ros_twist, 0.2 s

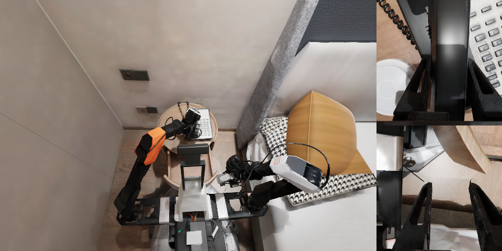R 106 -182 154, 10 40 -91, 98 12 16, 40. L 422 -26 219, 58 -23 -78, -39 -92 -1, 37. Camera -99 28 1119, 50 -3 -87, -6 -100 0

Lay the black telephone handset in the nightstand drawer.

right_twist: {linear: {x: 0.000, y: 0.000, z: 0.000}, angular: {x: 0.00, y: 0.00, z: 0.00}}
right_gripper: {position: 0.040}
left_twist: {linear: {x: -0.032, y: 0.010, z: 0.073}, angular: {x: -0.01, y: 0.00, z: 0.00}}
left_gripper: {position: 0.000}
